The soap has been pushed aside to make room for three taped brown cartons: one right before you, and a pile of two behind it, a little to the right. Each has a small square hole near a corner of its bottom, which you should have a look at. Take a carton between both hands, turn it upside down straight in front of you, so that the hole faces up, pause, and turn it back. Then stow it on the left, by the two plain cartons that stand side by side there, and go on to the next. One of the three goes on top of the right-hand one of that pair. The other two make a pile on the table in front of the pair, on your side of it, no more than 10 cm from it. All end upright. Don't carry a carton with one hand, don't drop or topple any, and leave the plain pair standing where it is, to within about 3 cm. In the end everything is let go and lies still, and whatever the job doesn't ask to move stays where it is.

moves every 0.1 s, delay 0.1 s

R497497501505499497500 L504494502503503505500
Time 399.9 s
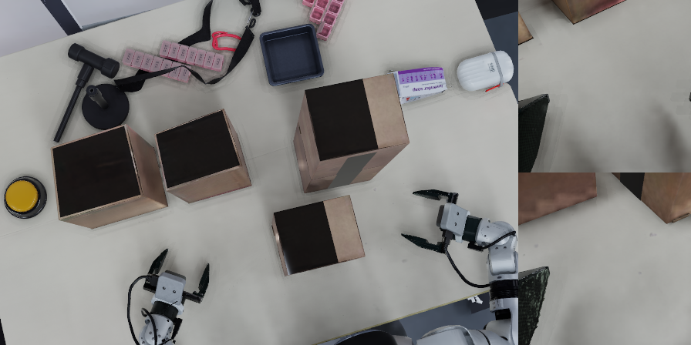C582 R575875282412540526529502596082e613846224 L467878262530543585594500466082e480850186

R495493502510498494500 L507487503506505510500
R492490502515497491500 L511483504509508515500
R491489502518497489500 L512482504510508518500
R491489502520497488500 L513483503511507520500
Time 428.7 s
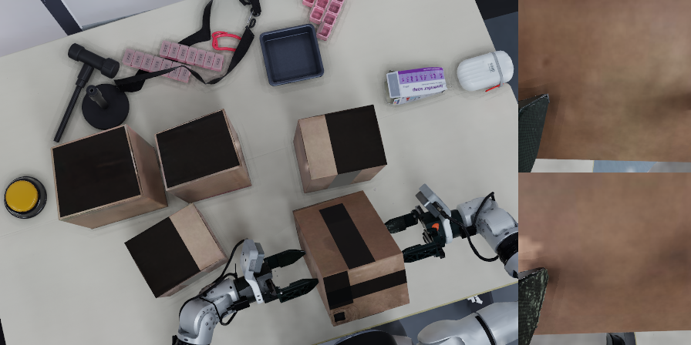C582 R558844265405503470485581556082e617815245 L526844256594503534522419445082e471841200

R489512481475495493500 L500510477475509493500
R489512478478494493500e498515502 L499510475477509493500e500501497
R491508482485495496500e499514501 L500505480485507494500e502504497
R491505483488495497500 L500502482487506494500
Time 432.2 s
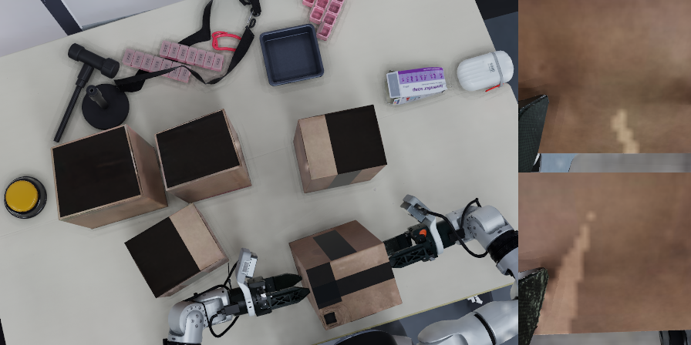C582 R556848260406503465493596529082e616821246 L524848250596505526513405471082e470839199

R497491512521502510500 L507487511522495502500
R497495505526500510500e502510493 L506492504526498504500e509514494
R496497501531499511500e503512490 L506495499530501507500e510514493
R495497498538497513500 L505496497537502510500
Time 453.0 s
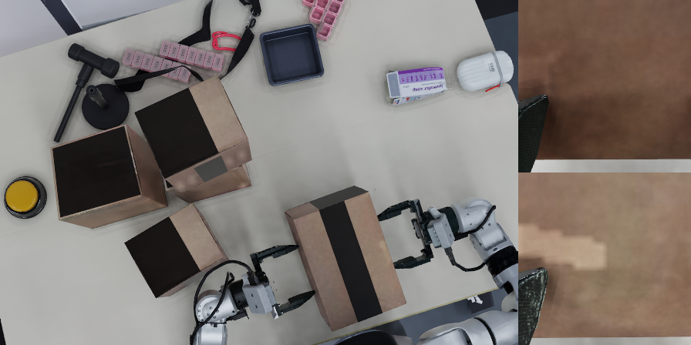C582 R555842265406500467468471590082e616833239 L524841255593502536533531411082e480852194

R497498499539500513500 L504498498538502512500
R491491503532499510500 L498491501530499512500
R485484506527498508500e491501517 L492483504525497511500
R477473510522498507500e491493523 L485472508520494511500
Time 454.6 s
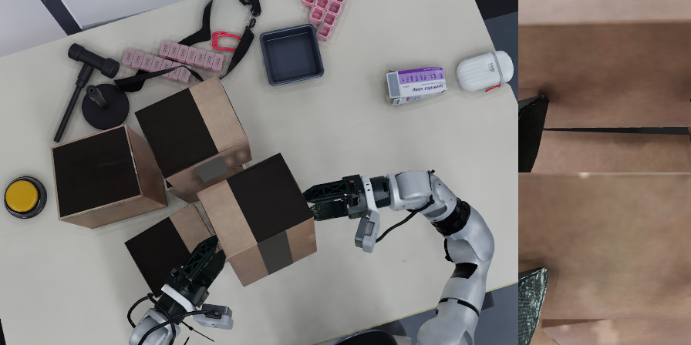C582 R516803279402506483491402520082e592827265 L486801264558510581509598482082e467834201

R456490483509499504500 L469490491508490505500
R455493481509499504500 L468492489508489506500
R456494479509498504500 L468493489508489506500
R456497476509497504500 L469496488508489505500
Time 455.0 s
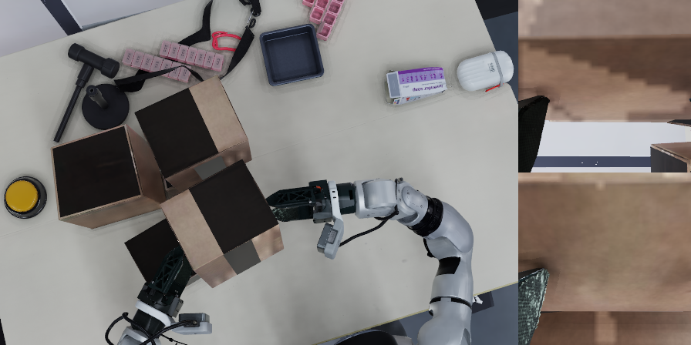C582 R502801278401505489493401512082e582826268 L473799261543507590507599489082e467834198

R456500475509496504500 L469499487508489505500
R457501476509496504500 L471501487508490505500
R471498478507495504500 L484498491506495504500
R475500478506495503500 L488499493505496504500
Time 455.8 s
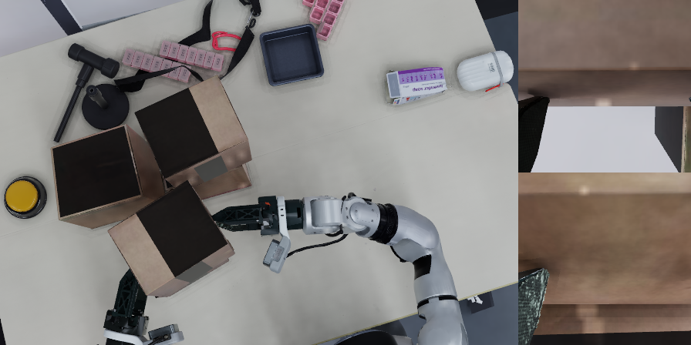C582 R483805273400502493498400503082e568826268 L455803255519501598503600498082e469838194

R487499479505494502500 L499498497504500503500
R491502480504494502500 L503501499503501502500
R493503480503494502500 L505502500502502502500
R494502480503493501500 L506501500502503502500
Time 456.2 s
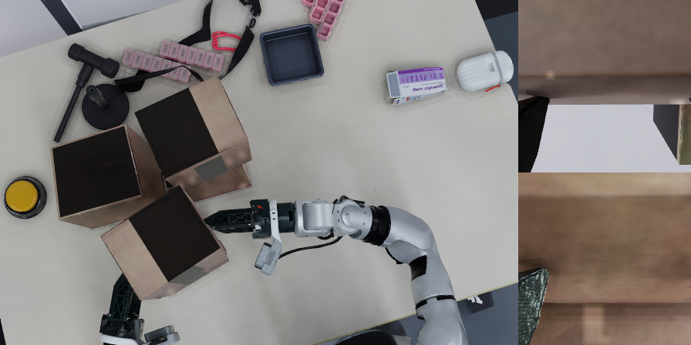C582 R480807273400502493498400501082e566827267 L452805254515500599502600500082e469839194

R495501479503493501500 L507501500503503503500
R495502479503493501500 L506502500503503503500
R495500479503493502500 L506499500503503503500
R495497479503493502500 L506497500502503502500
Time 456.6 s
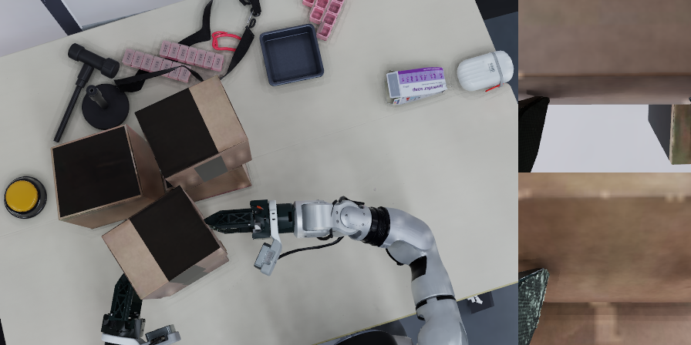C582 R480809273400502494498400502082e567828267 L452807254515500599502600500082e470840194

R495497479503493501500 L506497500502503502500
R495496479503493501500 L506496500502503502500
R495496479503493501500 L506496500502503502500
R495496479503493501500 L506496500502503502500
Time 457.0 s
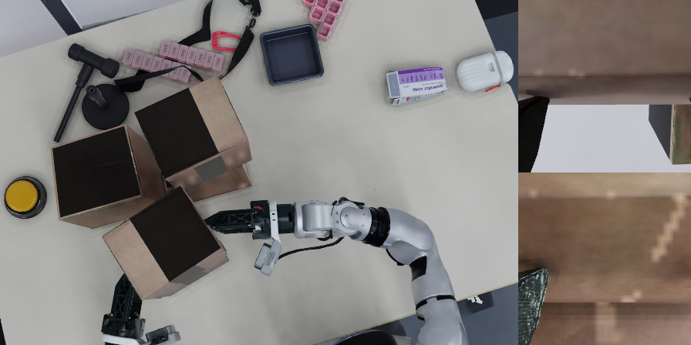C582 R480809273400501494499400501082e567828267 L452807254515499599501600500082e470840194

R495496479503492501500 L506496500502503502500
R495496479503492501500 L506496500502503501500
R495496479503492501500 L506496500502503502500
R499497492503493501500 L497498499502503501500
R503498504503493501500 L488501497502503502500
R512498508502494501500 L482501492
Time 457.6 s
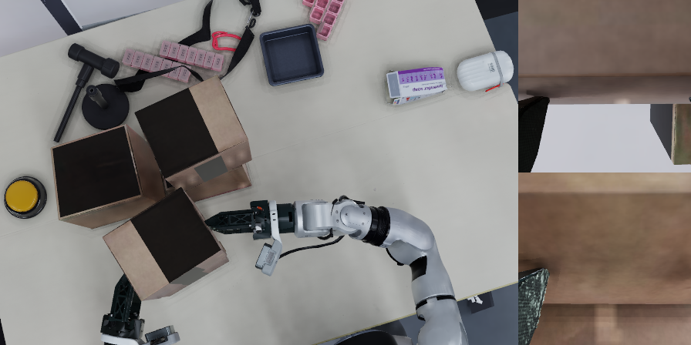C582 R480809272400501490499400500082e568828267 L452807254517498599500600502082e470840194

R520497514 L479501486
R528493513 L480500478
R529492509 L482499475
R523491504 L486499478
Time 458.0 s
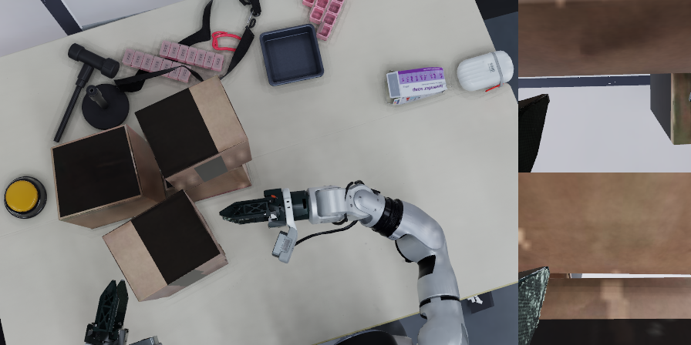C582 R487811277401502488498400500082e572828268 L445808249518499598498600501082e467835193

R519490501 L489497480e497483485
R517492502 L492498483e498484485
R517492502 L493498485
R513492502 L494496487
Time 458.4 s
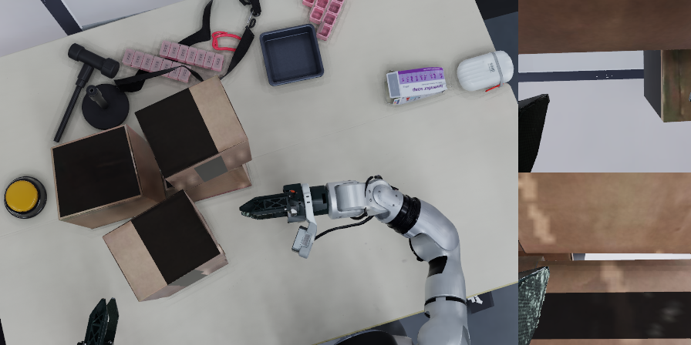C582 R495811278401502487498400500082e578828268 L442809242518499598499600501082e466830189

R511492501 L494497488
R507493501 L496497492
R507493501 L496497493
R507493501 L496498492e499489493
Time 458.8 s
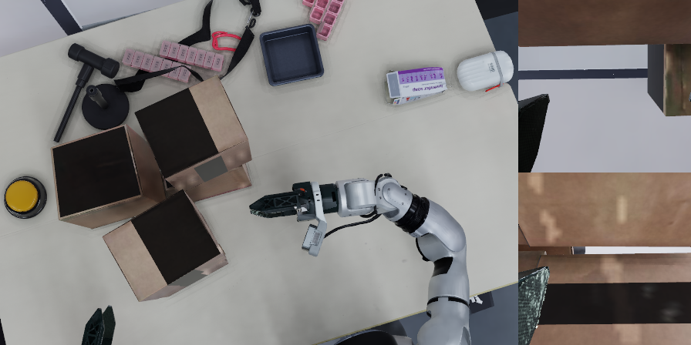C582 R498811278401501486499400500082e581829267 L441808239519498598499600503082e466827188

R509494502 L496498491e499488493
R509494502 L496498491
R506493502 L497496494
R503493501 L497497496
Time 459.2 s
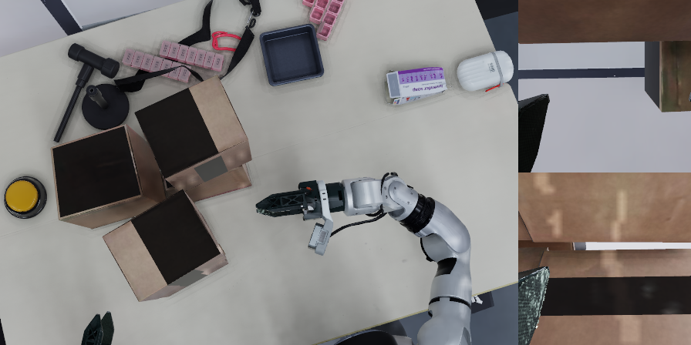C582 R501811279401501486499400500082e583829267 L440809237519498598499600502082e466825187

R501493501 L497497498
R501494501 L497497498
R501494501 L498497498
R501494501 L498497498
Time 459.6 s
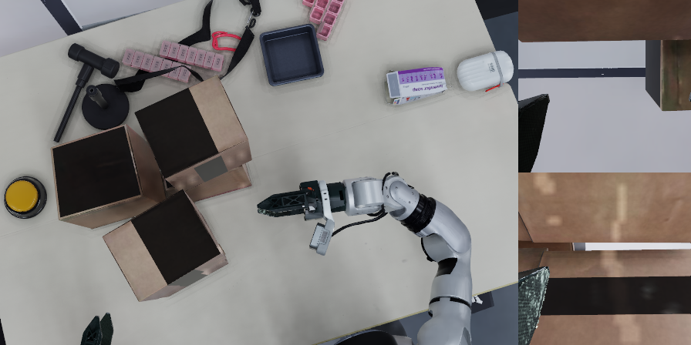C582 R501810279401501486499400500082e583829267 L440809236519498598499600502082e466825187

R501495501 L499497499
R500496501 L499498499
R500497501
hold
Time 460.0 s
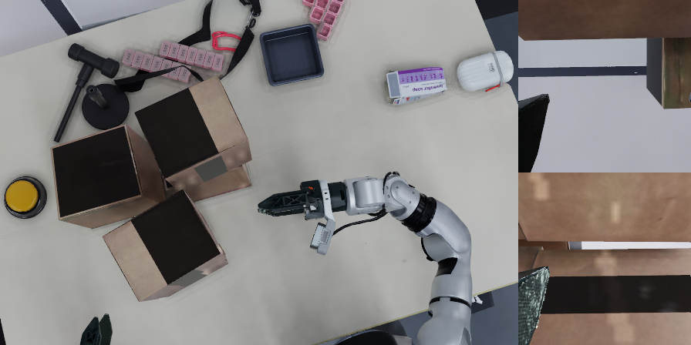C582 R501809279401500486500400499082e583828267 L440808236519498598499600503082e466825187

hold
hold
hold
hold
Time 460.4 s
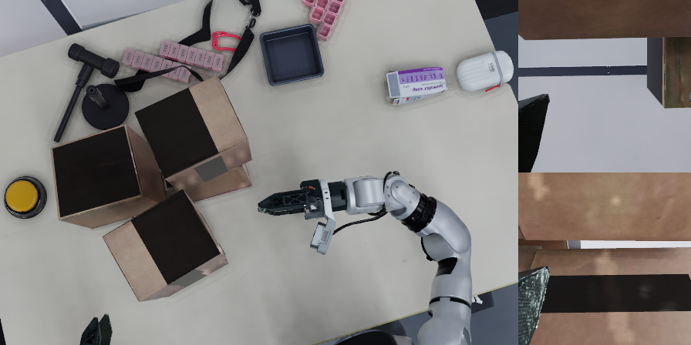C582 R501809279401500486500400499082e583828267 L440808236518498598499600503082e466824187

hold
hold
hold
hold
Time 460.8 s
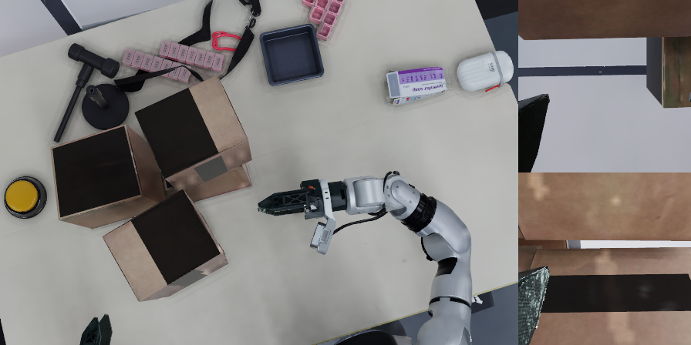C582 R501809279401500486500400499082e583828267 L440808236518498598499600502082e466824187

hold
hold
hold
hold
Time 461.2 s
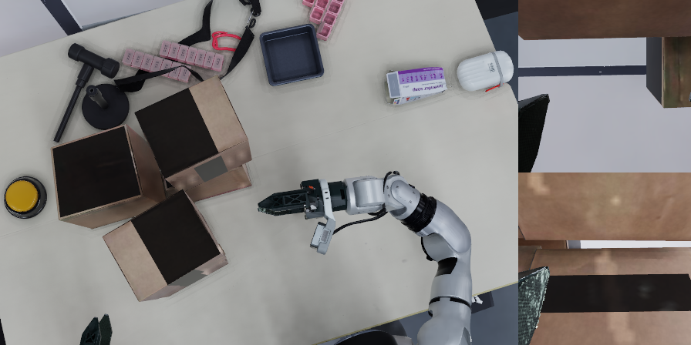C582 R501809279401500486500400499082e583828267 L440808236518498598499600502082e466824187

done
